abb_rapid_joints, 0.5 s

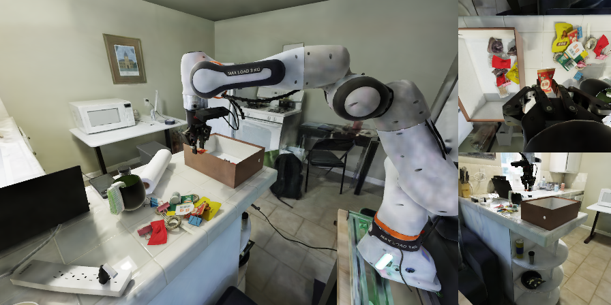R joints 15 33 -3 -65 1 98 21, 704 161 173, 1 1 -100, 16 99 1, 33. Camera 262 676 471, 45 -79 -42, -86 -51 2
MoveAbsJ [14.8,33.0,-2.9,-64.6,1.2,98.0,21.2], vmax, fine, tool0;
g_MoveTo 32.9;

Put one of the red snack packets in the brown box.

MoveAbsJ [9.8,32.0,-2.9,-65.3,1.3,96.9,9.0], vmax, fine, tool0;
g_MoveTo 0.4;
